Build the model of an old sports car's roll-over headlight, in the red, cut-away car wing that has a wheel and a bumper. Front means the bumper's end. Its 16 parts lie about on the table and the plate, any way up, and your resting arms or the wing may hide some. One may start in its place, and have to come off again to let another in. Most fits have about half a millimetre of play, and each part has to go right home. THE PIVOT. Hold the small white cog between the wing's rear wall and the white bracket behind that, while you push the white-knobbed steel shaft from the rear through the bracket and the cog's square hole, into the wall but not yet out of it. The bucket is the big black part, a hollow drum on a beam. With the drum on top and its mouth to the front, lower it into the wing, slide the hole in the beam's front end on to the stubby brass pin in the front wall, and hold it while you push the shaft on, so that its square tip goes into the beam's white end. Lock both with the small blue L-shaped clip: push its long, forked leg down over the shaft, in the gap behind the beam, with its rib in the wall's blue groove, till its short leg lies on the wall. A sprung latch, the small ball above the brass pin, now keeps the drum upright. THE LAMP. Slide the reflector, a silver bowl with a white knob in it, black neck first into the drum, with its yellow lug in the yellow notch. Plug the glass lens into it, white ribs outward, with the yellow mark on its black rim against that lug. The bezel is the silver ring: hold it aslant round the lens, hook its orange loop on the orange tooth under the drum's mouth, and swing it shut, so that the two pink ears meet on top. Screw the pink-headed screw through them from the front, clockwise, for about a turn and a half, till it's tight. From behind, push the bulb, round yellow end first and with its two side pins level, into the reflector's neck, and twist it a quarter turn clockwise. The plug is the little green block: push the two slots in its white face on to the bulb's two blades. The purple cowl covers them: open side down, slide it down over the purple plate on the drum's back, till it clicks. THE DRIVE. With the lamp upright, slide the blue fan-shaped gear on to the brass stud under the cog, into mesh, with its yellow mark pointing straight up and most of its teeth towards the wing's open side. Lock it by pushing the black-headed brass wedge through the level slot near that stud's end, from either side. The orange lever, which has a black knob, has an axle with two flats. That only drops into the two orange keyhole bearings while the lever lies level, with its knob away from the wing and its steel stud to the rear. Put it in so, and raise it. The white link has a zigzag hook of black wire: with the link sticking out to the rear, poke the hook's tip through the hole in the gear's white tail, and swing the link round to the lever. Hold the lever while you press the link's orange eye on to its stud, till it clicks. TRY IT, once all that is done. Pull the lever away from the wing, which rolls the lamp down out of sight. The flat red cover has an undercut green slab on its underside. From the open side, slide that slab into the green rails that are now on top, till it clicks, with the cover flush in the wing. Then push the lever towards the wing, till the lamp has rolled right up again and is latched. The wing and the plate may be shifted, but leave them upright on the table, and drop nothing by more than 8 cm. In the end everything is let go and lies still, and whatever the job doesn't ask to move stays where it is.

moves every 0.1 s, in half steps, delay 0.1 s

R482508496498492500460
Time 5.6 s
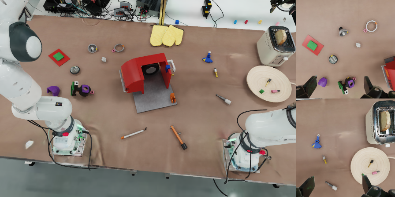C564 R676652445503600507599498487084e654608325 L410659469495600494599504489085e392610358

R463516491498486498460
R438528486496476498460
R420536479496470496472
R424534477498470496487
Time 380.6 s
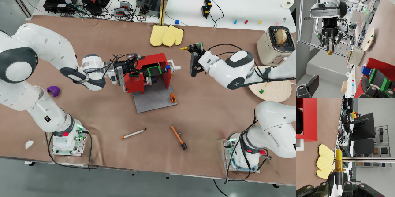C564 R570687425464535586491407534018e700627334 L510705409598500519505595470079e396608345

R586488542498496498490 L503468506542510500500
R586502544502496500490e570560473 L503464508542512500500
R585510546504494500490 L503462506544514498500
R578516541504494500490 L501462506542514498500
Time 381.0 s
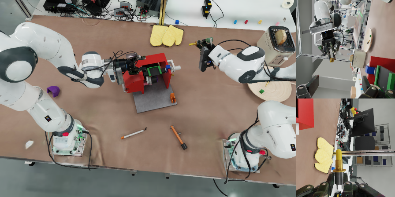C564 R582687432464536586491407535018e708632329 L510702409599499512502599488079e396608345

R574528537506494501490 L501462506540516498500
R570538538510496501490 L501462506540518498500
R563544534510496501490 L503462506538518498500
R546556524510498503490 L503458506542522498500
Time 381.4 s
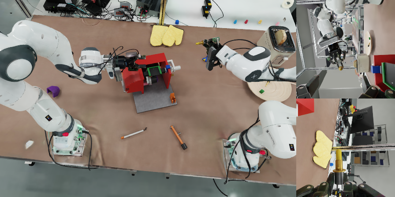C564 R593692438463533587491406531018e714639327 L510698409600499502500600506079e395608345

R529564513509498505490 L504456504546526500500
R513546505507498505490e542578524 L506454503548532500500
R500524502e534570523 L506452503550534501500
R494502503 L508454503549534504500
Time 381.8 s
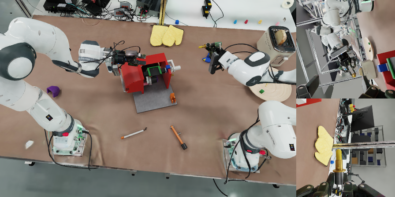C564 R599702440462529588492404528018e719646329 L510693408599504485501596529079e394608345

R494492505 L508458503549534506500
R499494506 L510462501549534506500
R501496506 L510464499547536508500
R501498506504500496490e519544510 L510468499547536510500
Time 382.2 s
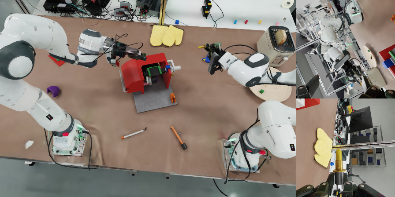C564 R598701440461528588494404528018e721650330 L510689407595513472502588547079e394608345

R500500504e521546510 L512472499545536512500
L514476497545536514500
L516478495543536514500
L518484494544534518500
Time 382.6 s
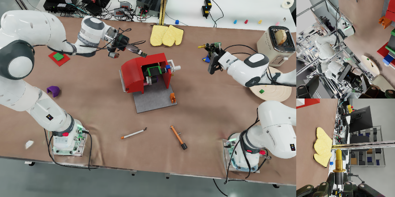C564 R598701440461528588493404527018e722652330 L510686407587529460505576565079e394608345

L520488494542532520500
Re515536509 L522492496542530522500
Re513534507 L524494496542530524500
L524496494541528526500
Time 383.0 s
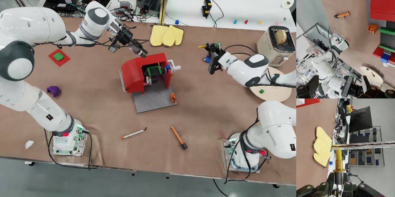C564 R598701440461527588492404526018e723656331 L510684406573551454510558581079e395608345

L524500494541528526500
L526502494541526526500
L526506494541524528500
Re504514502 L525510492541524530500
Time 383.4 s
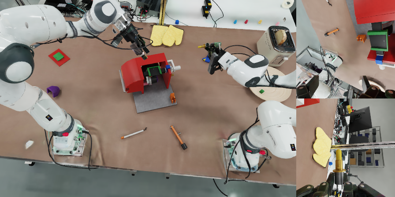C564 R598701440461527588493404526018e725659331 L511685405560568458514543589079e396608344

Re504516504 L523512490539522531500
L523516490539522531500
L523520492539522531500
L523524492539520533500
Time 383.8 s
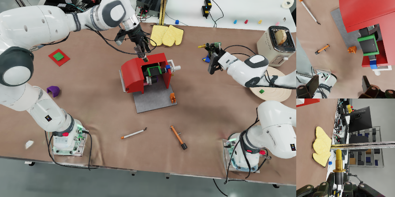C564 R598701440461527588492404526018e725660331 L512687404540587471519523595079e398608342

L525526492537520533500
Re504516504 L527532491537520533500
Re504518504 L530536493535520533500
L532542495535518535500
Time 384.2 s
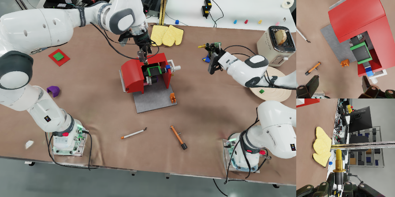C564 R598701440461527588492404526018e726662332 L512689403521597489525505597079e400608341

L534546497535518535500
L536550495536518537500
L533552493534518537500
L531554491534518539500
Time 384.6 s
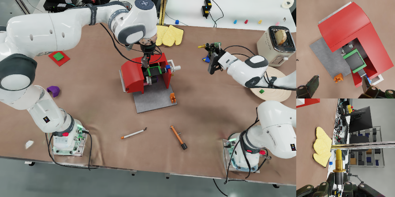C564 R598701440461527588493404526018e726664332 L514694403504599511533489594079e404609342

Re502512502 L525556492532516541500
Re504514502 L523558492532516541500
L523560490532516541500
L523562490532516541500
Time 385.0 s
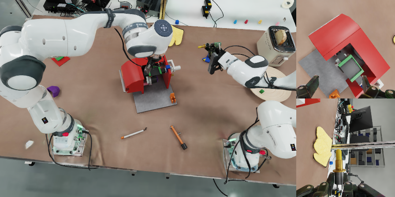C564 R598701440462528588492404527018e726665332 L515700402488594532544477587079e412611343

L521564490532516543500
L521568490532516543500
L521570490532516543500
Re502514504 L521574490532516545500
